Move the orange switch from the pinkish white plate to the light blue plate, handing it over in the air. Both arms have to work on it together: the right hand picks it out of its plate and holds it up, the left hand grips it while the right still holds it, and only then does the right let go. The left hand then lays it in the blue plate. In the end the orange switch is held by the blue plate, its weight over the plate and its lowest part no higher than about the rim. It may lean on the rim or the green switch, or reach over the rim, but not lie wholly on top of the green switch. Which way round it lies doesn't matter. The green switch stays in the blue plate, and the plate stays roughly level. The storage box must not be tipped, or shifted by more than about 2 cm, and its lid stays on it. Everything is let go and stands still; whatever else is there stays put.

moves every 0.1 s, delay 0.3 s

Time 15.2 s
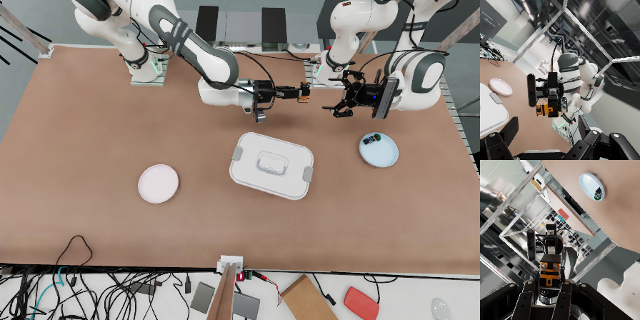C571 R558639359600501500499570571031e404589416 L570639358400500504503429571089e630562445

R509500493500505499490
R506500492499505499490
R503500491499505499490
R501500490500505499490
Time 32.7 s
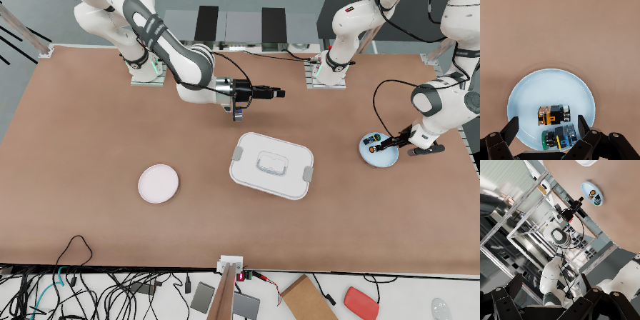C571 R540639359600500496503571570089e393579421 L675711339501600500401501486088e641570422

L497494506
L497498506
L497499506
L497498504
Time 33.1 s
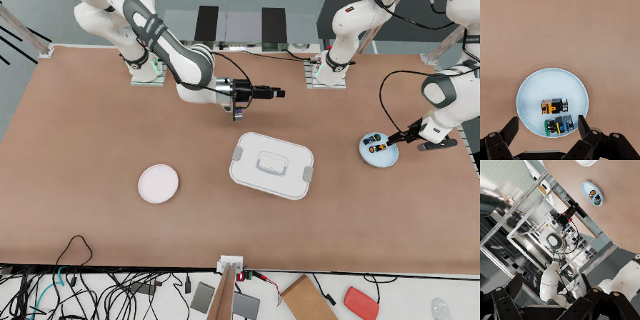C571 R540639359600500496503571570089e393579421 L675702339501600500401501486089e638567429

L498498503
L498498502
L499497501
L499498501
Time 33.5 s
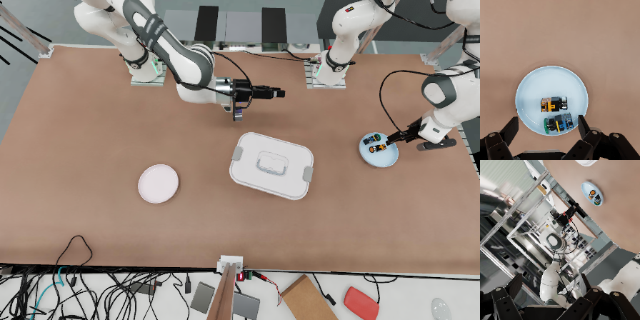C571 R540639359600500496503571570089e393579421 L675702340500600501401500486089e638567429

L499498501
hold
hold
hold
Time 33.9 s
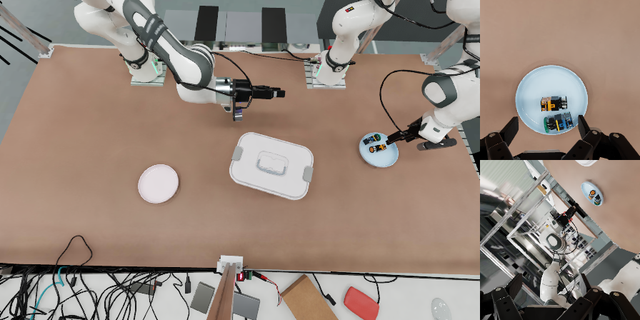C571 R540639359600500496503571570089e393579421 L675702340500600501401500486089e638566429

hold
hold
hold
hold
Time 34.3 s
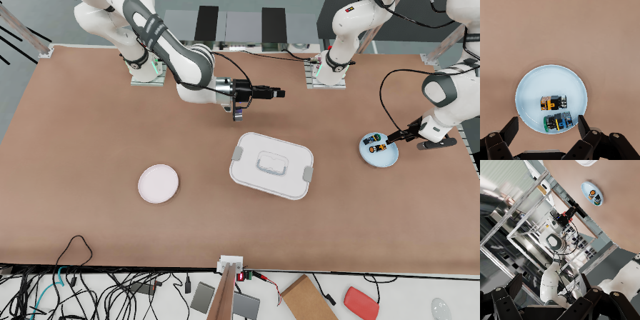C571 R540639359600500496503571570089e393579421 L674702340500600501401500486089e638566430

hold
hold
hold
hold
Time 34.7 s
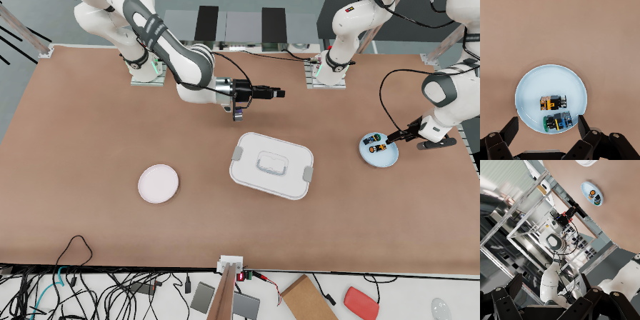C571 R540639359600500496503571570089e393579421 L674702341500600501401500486089e638566430

hold
hold
hold
hold
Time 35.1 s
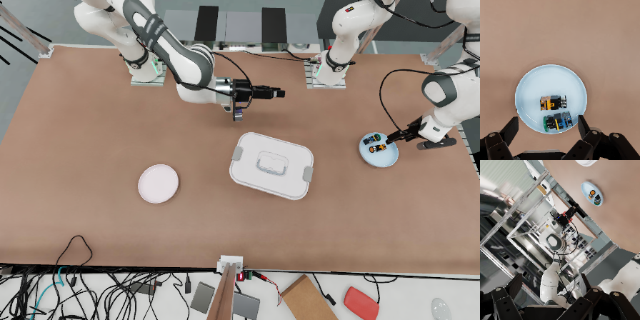C571 R540639359600500496503571571089e393579421 L674702341500600501401500486089e638566430

hold
hold
hold
hold
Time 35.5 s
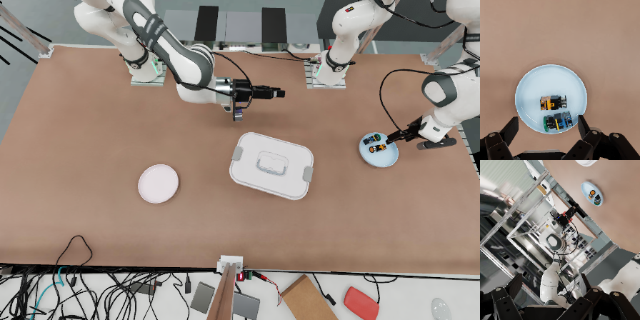C571 R540639359600500496503571571089e393579421 L674702341500600501401500486089e638566430

done
